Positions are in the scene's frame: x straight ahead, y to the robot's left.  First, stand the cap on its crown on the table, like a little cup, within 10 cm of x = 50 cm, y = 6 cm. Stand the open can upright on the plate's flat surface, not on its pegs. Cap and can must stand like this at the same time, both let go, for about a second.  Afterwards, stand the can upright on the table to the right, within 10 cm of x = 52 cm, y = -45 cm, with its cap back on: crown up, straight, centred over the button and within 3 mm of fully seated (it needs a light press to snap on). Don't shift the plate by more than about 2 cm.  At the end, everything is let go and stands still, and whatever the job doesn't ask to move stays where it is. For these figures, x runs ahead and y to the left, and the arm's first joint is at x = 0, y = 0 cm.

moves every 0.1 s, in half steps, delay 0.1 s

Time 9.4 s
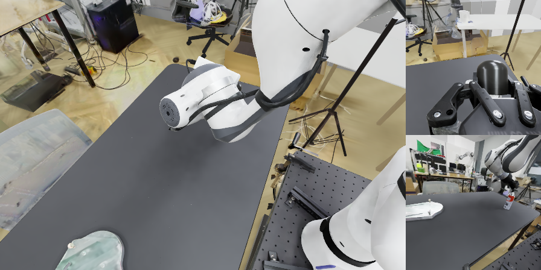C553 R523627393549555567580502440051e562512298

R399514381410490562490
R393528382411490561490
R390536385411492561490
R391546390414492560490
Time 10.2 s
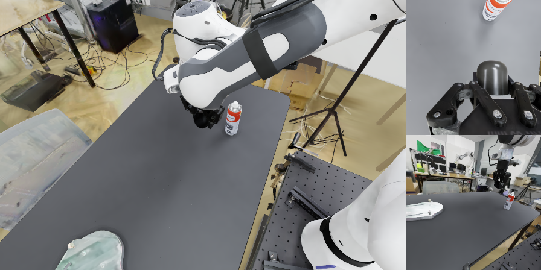C553 R496634359500600497584499446051e570508294

R378592413413496557490
R375604413410496555490
R371608413410494555490
R368610416413494555490
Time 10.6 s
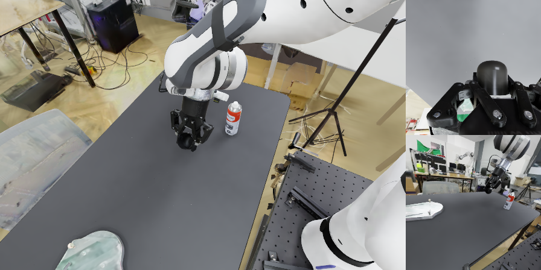C553 R483644344476588459585499448051e562513302

R371608423423496550490
R377604429432498544490
R392592442448500535490
R405580451460500526490
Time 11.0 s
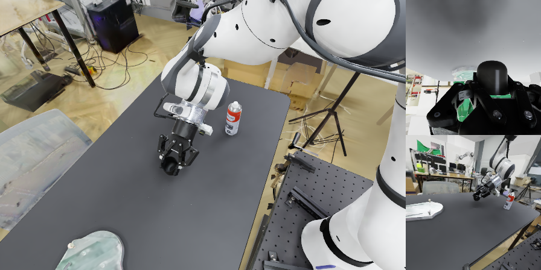C553 R468659330461560430587499450051e549527320

R424562466476500518490
R436546476485502512490
R455526489493502507490
R469512499494504506490e494526520
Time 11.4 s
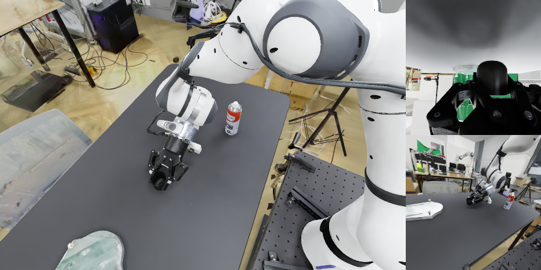C553 R459668323457547423587500451051e543540329

R481508504497504505490e499518516
R484508506
R488510507
R489514505
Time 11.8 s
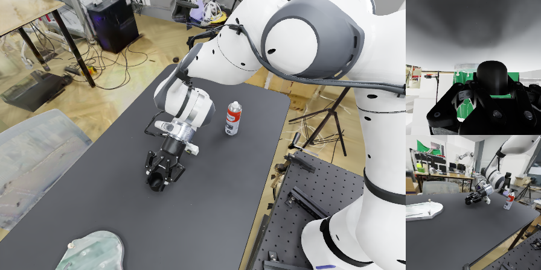C553 R457668323456546423587500451051e542541330

R491514503
R492512502
R493508503
R496502502
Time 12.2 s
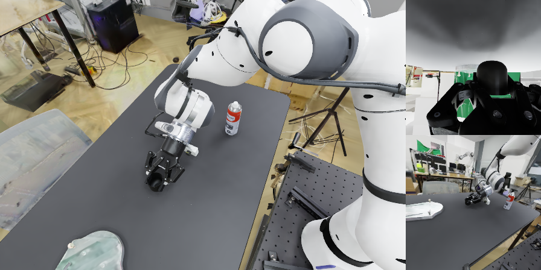C553 R456670323455545423587500450051e542542331

hold
R500496500
R500496500
R503496499
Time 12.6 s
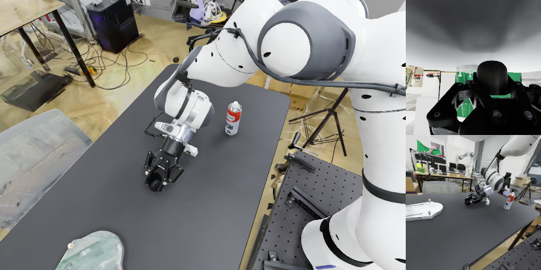C553 R456670323455545423586501450051e542543332

R503496499
R503498499
R503498499
R503498499
R503498499
R503506499
R503512499
R503514499
R504518498
R502524497
R502528497
R502528497e503522521
